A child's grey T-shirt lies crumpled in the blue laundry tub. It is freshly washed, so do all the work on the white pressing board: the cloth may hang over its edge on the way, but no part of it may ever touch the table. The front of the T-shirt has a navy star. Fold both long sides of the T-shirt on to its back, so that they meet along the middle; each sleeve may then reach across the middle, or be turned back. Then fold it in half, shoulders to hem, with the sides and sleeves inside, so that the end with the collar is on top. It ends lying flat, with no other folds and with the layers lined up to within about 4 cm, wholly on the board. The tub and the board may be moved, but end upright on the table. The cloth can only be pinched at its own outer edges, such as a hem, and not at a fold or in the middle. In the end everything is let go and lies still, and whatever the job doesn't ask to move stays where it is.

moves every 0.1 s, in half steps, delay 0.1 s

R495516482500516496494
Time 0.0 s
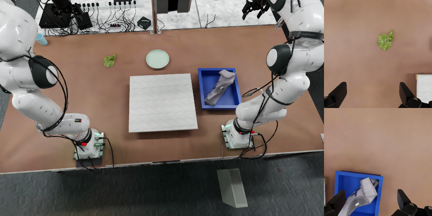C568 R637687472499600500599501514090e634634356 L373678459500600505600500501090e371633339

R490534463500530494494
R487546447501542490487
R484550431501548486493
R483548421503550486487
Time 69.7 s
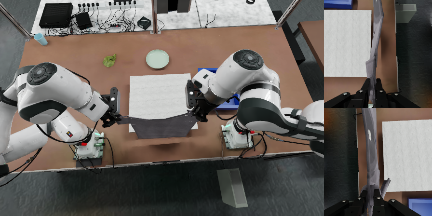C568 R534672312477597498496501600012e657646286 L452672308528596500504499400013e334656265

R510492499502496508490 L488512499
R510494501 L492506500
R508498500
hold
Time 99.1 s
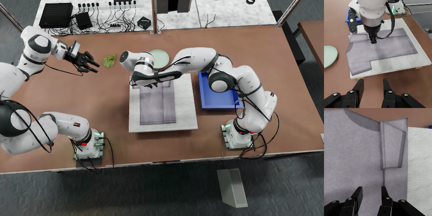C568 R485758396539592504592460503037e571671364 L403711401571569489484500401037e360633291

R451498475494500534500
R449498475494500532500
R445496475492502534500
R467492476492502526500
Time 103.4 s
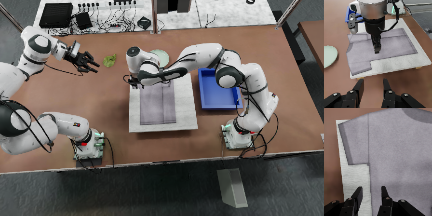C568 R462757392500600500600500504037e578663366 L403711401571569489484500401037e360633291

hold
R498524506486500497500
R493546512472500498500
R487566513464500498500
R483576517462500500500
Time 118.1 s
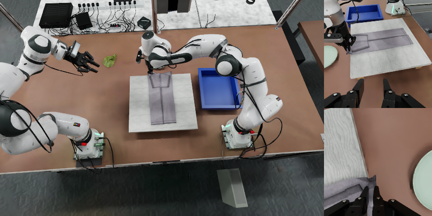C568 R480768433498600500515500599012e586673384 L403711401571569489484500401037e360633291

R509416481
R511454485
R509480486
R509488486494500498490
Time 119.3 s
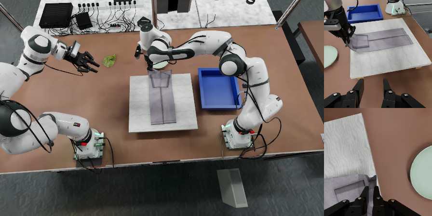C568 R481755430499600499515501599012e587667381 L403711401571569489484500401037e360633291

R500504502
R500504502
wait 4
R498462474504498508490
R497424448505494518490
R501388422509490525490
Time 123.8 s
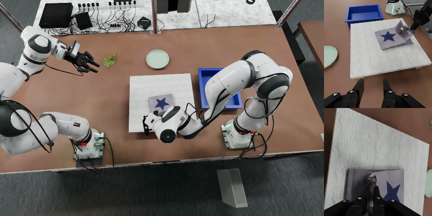C568 R489755336480581555481441579012e596640342 L403711401571569489484500401037e360633291

R474578462506496498490
R474578466
R475558475502498502521
R475534482500500504521
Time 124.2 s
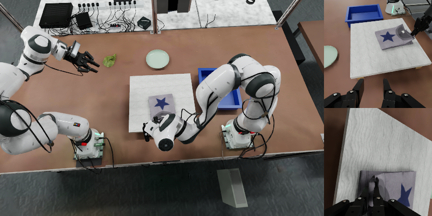C568 R489766332482580557478440577012e588645345 L403711401571569489484500401037e360633291

R477512487500500506521
R479504487500500506512
R481500489502498506500
R481500487502498506500
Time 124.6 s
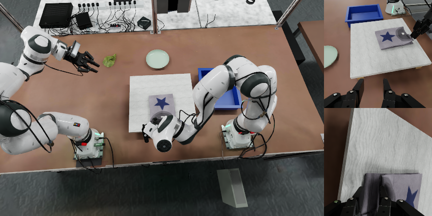C568 R488767332483580557478440577032e585647346 L403711401571569489484500401037e360633291

R485502487502498506500
R489504489
R494504494
R496502498
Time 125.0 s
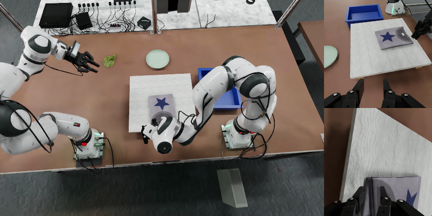C568 R487767331480579558479439576032e584648345 L403711401571569489484500401037e360633291

hold
R503468490484500495500
R505438480471500490500
R521408481459498486500
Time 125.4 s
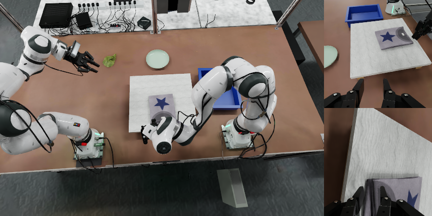C568 R486767329481581556479441578032e584648346 L403711401571569489484500401037e360633291

R533384492455496485500e613426483
R550380509455496487500e633416460
R561386518459496490500
R575394524461496490500
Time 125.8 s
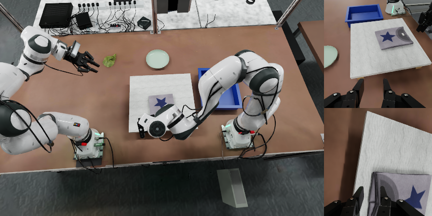C568 R488753325490595531476468591032e595642347 L403711401571569489484500401037e360633291

R580412531469496490500
R566440534482496495500
R566444542486498495500
R570438540482500493500
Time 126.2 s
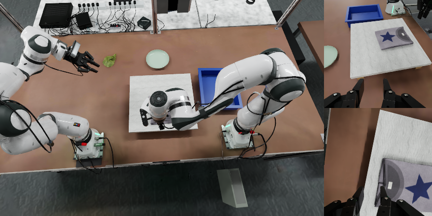C568 R497737325497600504472495596032e611633334 L403711401571569489484500401037e360633291

R556448537488500495500
R532462532
R517480517
R512494507
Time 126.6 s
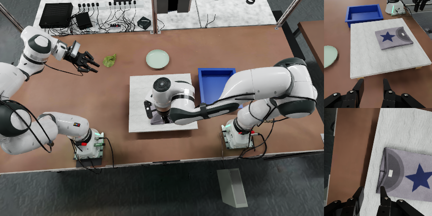C568 R503731329501600499472501596032e616632322 L403711401571569489484500401037e360633291

R510498507
R509498511
R509498513
R509498511
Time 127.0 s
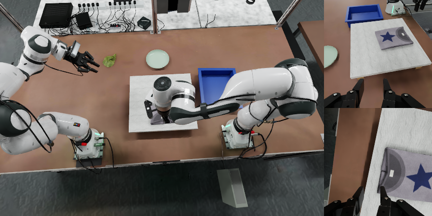C568 R503731329500600497471503596032e617632321 L403711401571569489484500401037e360633291

R506498506506500502500
R504498502
hold
hold
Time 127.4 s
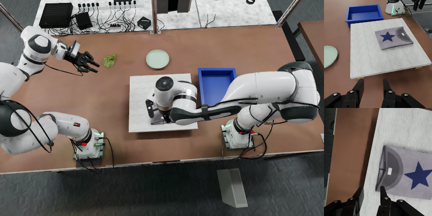C568 R505730330500600500472500596032e618632317 L403711401571569489484500401037e360633291

R496502500
R494502500
R494502500
R494502498
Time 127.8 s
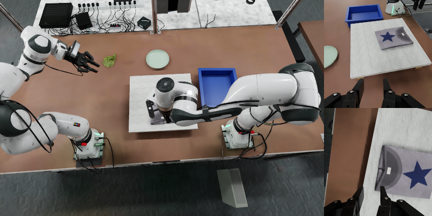C568 R505730330499600501472499596032e619632316 L403711401571569489484500401037e360633291

R494502498
R496504496
R496504496
R496504496
R496502496
R496502496
R496502496
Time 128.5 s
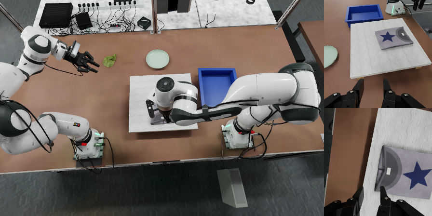C568 R505730330499600500472500596032e619632316 L403711401571569489484500401037e360633291

R496500498
hold
R498496498
R498496498
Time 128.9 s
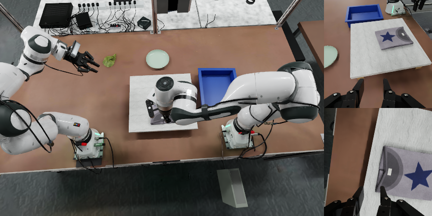C568 R504731330499600499472501596032e618632317 L403711401571569489484500401037e360633291

R498494500
R498496500
hold
hold
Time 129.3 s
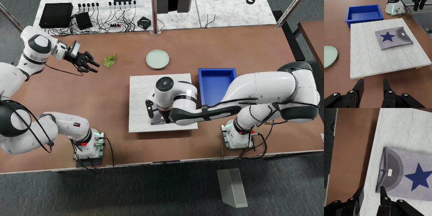C568 R504731330499600499471501596032e618632317 L403711401571569489484500401037e360633291

R504500504
R504500504
R504500504
R504500504
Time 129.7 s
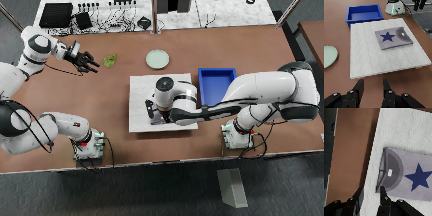C568 R504731330499600499471501596032e618632317 L403711401571569489484500401037e360633291

R504500504
R504500502
hold
hold
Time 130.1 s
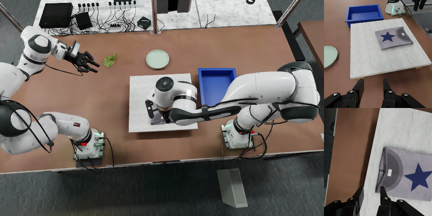C568 R504731330499600499471500596032e618632317 L403711401571569489484500401037e360633291

hold
hold
hold
hold
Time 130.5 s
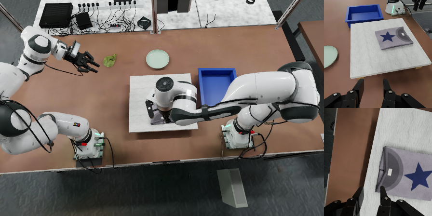C568 R504731330499600499471501596032e618632317 L403711401571569489484500401037e360633291

done
